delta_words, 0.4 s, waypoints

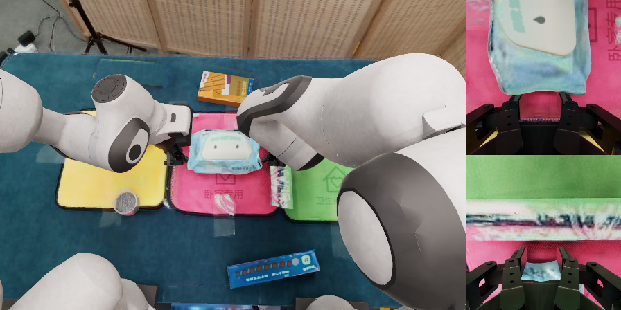R 99 839 317, -29 96 2, -2 1 -100, 40. L -124 836 316, 30 95 -1, -2 -1 -100, 40. Camera 869, 1 94 34, 100 -1 0

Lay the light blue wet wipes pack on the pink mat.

R right 18 up 21 near 3 ccw 1 tipleft 1 close 10 L left 19 up 29 away 3 tipaway 0 close 10
